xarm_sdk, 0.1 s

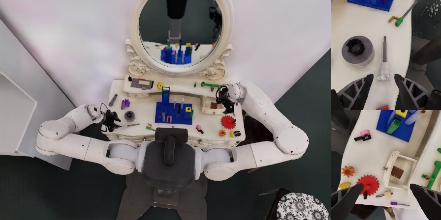R 387 -307 232, 20 10 -98, 94 28 21, 82. L 298 336 73, 14 -48 -86, -96 -29 0, 37. Camera -199 12 1242, 47 2 -88, 6 -100 1
right.set_servo_cartesian([387.4, -306.8, 231.6, 167.6, -2.0, 107.2])
right.set_gripper_position(850)
left.set_servo_cartesian([298.0, 335.7, 72.5, 179.9, -30.3, -73.2])
left.set_gripper_position(387)

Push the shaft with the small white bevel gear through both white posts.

right.set_servo_cartesian([387.6, -307.0, 231.7, 167.6, -2.0, 107.3])
left.set_servo_cartesian([298.6, 332.5, 63.3, 180.2, -30.7, -73.5])
